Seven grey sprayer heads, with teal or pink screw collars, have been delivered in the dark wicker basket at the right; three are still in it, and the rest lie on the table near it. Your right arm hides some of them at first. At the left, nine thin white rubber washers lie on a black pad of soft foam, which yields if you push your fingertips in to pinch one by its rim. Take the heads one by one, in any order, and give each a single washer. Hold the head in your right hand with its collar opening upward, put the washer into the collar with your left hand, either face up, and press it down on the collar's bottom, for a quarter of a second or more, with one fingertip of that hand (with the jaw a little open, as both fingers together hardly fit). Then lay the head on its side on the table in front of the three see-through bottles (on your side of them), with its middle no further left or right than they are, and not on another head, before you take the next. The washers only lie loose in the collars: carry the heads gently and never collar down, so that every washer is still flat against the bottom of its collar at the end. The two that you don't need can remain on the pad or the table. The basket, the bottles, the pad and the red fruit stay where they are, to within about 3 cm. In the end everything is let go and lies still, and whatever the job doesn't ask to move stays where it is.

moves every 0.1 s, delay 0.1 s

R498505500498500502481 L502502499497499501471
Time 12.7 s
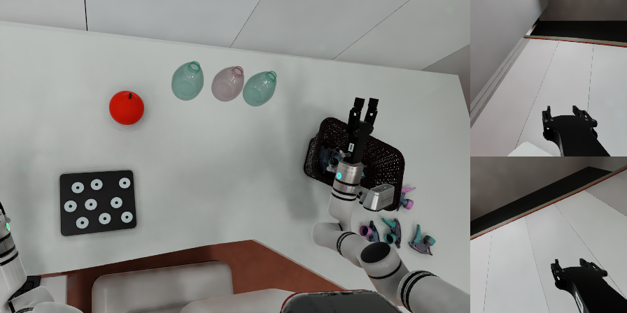C565 R629642332496445583589536529062e625640243 L440658297466462586592468523062e486641216

R497511500497499504482 L503504499494499501471
R495516499495498506489 L512516495485498500483
R497511499497499503500 L505507496488497501500
R495512500497499504500 L505506493483495500500e515490416
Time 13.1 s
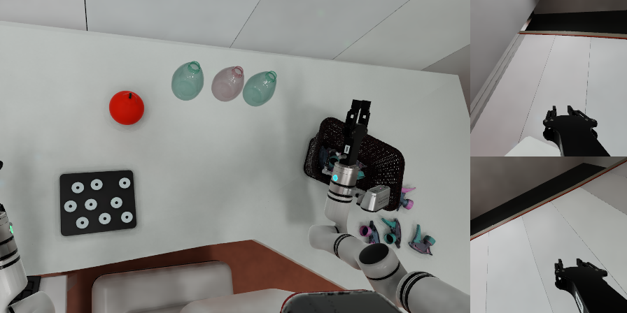C565 R628645332497448585586542528044e625640242 L441660297468468589594475525034e493641208

R500510498495500501500 L517512491475495498500e524481410
R506507495493502498500 L529524489467496498500e532474419
R517505490486503493500e574459538 L527526484464497501500e529472438
R528500488481504490500e577448535 L519524482467499504500
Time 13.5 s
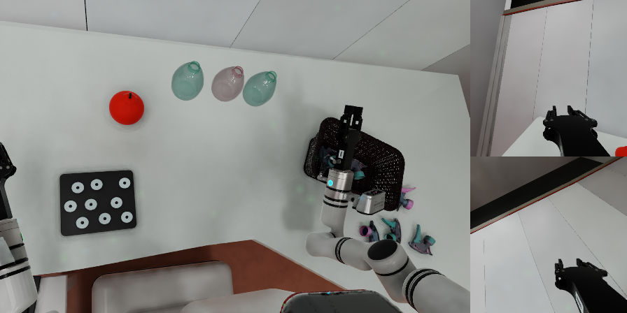C565 R628652330498459591587544522044e635633247 L449666295464505593593494537034e500635179

R541500483475505485500e574438526 L518523483468502505500
R545502481471504483500e564434517 L521520485469504505500
R545502481472502483500e550433510 L522519485469506505500
R541505482474501484500 L523519486469507504500
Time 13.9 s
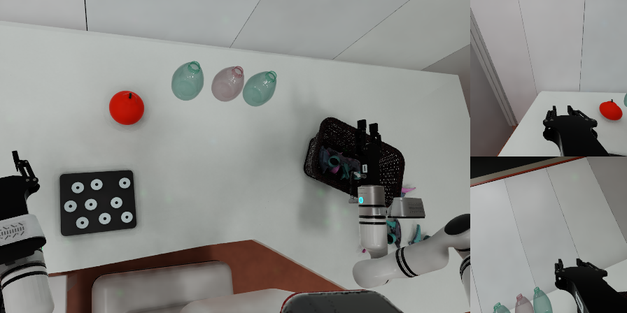C565 R643655322497498600596528503044e659610255 L458675288467544583594516529034e498629171

R539506483474499484500 L525518487470510504500
R539506483474497484500 L528517488471511503500e446514534
R538504483475496484500 L530516488472512501500e446516552
R537504483474495484500 L530514489473514501500
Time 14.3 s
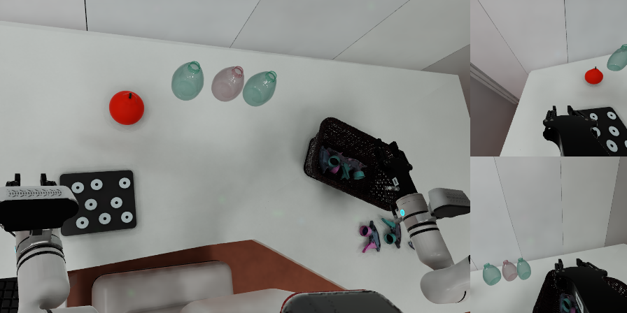C565 R658661312497539592600505501044e666582258 L469683282475576560596527505034e482632183

R536504484474492485500 L530514489473515499500
R535502486475491487500 L533513489473516498500
R535502486475490487500 L533513488474517497500
R534503487475488488500 L535514488475517495500e490492562
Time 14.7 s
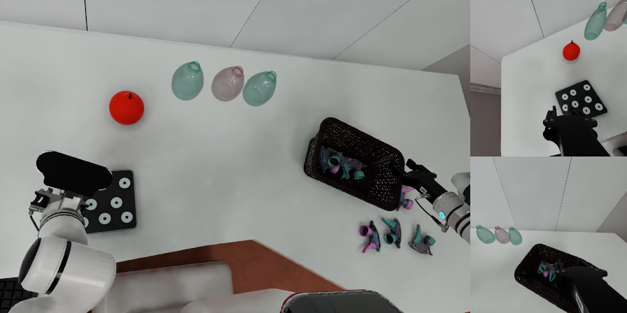C565 R671665304498570571599491512044e663558258 L480689276486593533595522477034e472636207

R534504486475486489500 L531512489478515494500e492489550
R534506485474484490500 L525509490481513495500
R532508483473482492500 L518506493487509496500
R529510482473481494500 L513504496493506497500
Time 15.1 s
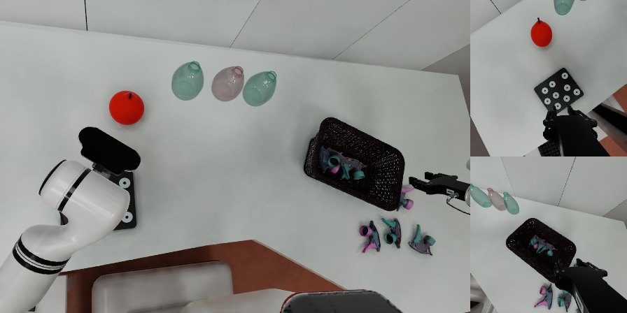C565 R689668295500594535592487537044e655552262 L493695271498600503588503452034e470633226

R524512481475483496500 L506502498497502498500e491493508
R522512479476485497500 L502500499e488492505
R516509483483490499500 L497500501
R510507487489494500500
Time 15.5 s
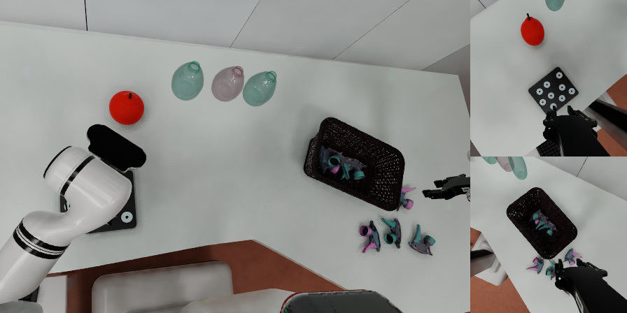C565 R699671289500600505582497557044e652565271 L494695270500600500587500451034e469631229

R505504492495498500500
R501502497
R500501498
hold
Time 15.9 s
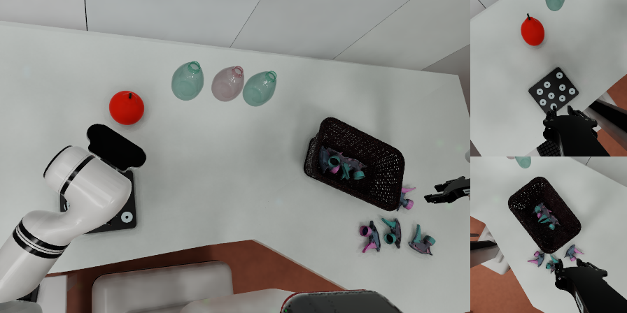C565 R700672287500600501581500558044e653569271 L494695270500600500587500451034e469631230

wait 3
R500501500500494499500 L503503504
R501501500500489499500 L506506508
R502502501500477498500 L515514519
R504503502500466496500 L522521528
R504503501499459495500 L526522532
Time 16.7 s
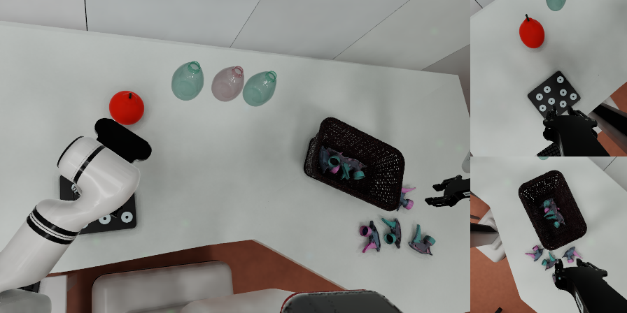C565 R701673287502600501562498579044e653568271 L498700276500600499587500451034e472631234

R505503503499454495500 L525522532e519493527
R505504503498453494500 L519515523e512492521
R506504502497453494500 L512508514
R505505503496453494500 L506504506
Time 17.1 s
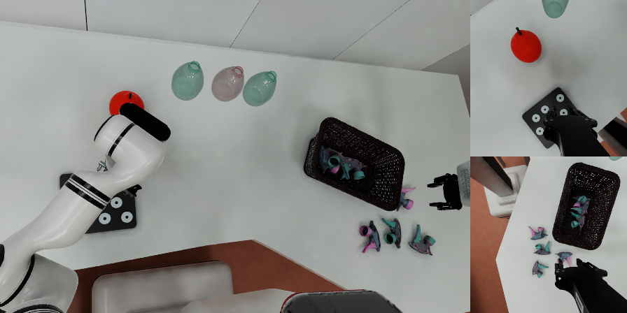C565 R703676287510599502485500599044e651565272 L506708287500600500587500451034e478629242

R506505501496453493500 L503501501
R505506501494453493500
R507505502493453493500
R506506503493453493500 Le496496504
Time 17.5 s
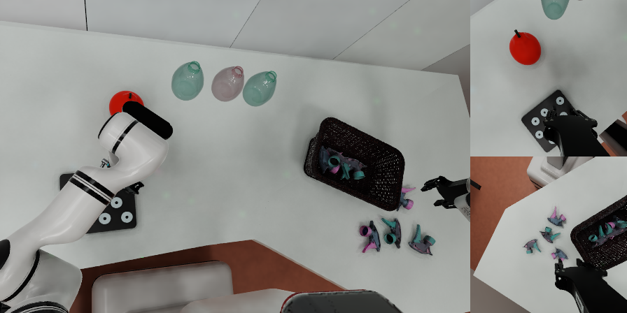C565 R705679288518598504422512562044e651563271 L507708288500600500587500451034e479629244

R507507501492454493500 Le495495504
R506508500490454492500
R507509500490453492500
R506511500489454492500
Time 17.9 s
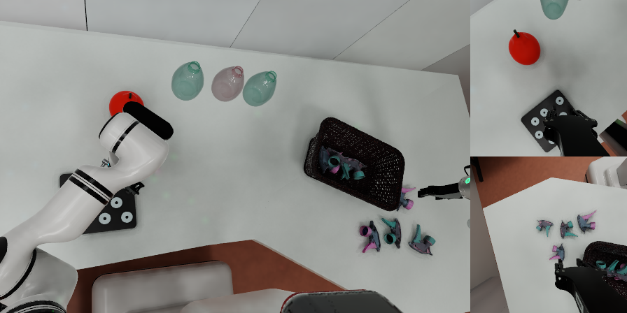C565 R707682288525597506403525501044e652563270 L507708288500600500587500451034e478628244

R509512498488455491500
R506517499486454492500
R506520499486455491500
R506528500487461492500 Le496495504
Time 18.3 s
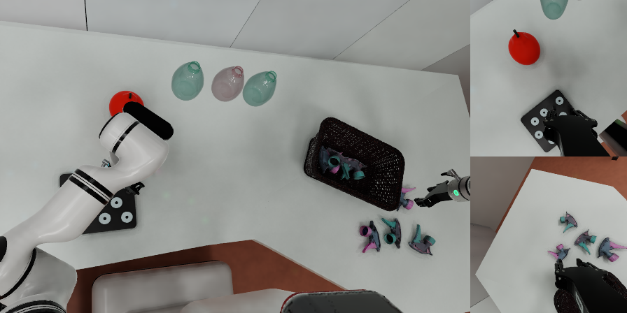C565 R710689289533594508438528427044e655567270 L507708288500600500587500451034e477627244

R505536498488468494500 Le496495504
R503531498493481496500
R502523497496491498500
R501511500498496499500
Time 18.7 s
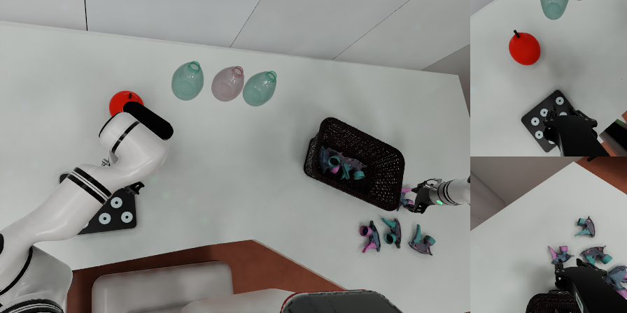C565 R711701288536593508466522408044e656576271 L507708288500600500587500451034e476627245

R500503500
hold
hold
hold
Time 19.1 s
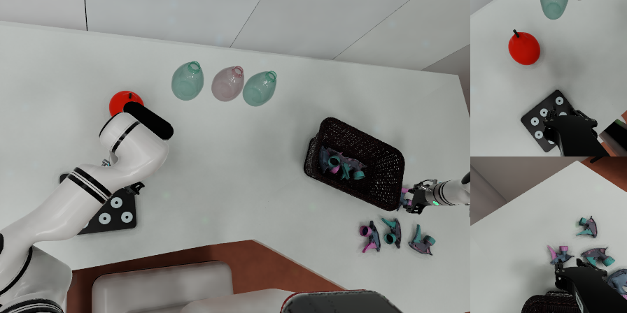C565 R711702288536593508467521408044e656579271 L507708288500600500587500451034e476627245

R505503500 L501504502
R510506498 L502507503
R515512495499500499500 L504512504
R519516493499501498500 L505516506
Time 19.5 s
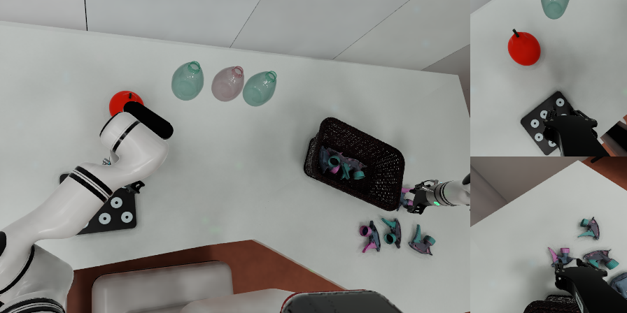C565 R716704288538592508467522408044e657582269 L507711289500600500587500451034e478627245

R514518495 L504515504
R509518496 L502512502
R506517498 L501510500
R505517498 L501509500
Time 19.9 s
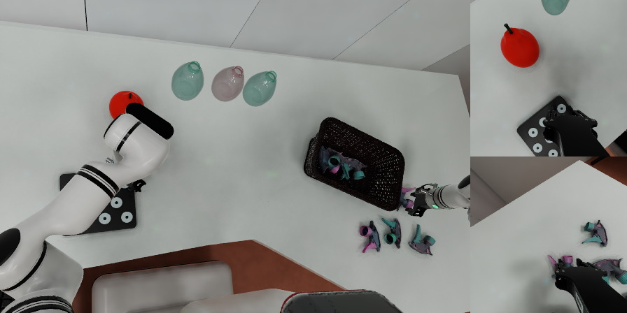C565 R721710287539592508467522408044e659591267 L508716290500600500587500451034e480627246

R503515499 L501505499e498496504
R502512499 L501502499e496495504
R500507499500500501460 L500500499500500500488
R499503499500500500460 L500501499500500500488
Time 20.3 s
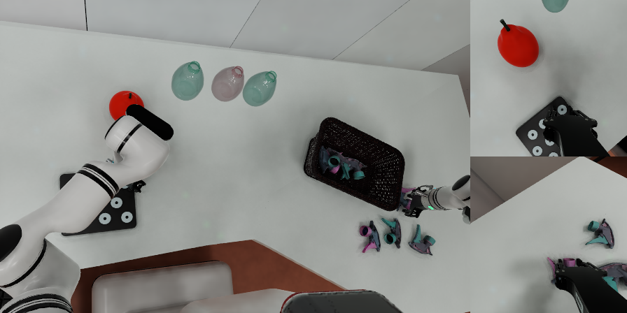C565 R722715287538592508467521408031e659597265 L509717291500600500587500451029e479626247

R500501500500500500470 L500501499499500500492
R499501500500500500469
R499501500500500500469
hold
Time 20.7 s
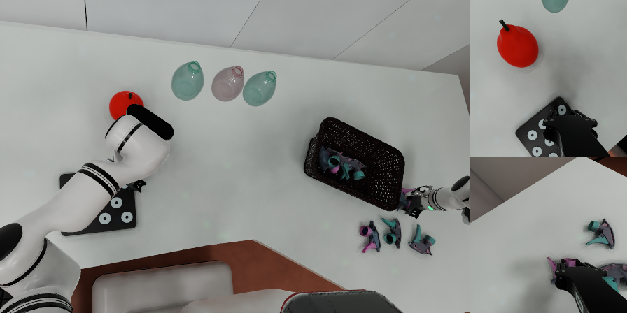C565 R723715287539592508467522408031e659597265 L509717291500600500587500451025e479626247

R496495500 L500494499500500500507
R494488499 L500488499
R496478501 L500478502
R499471503 L499470502
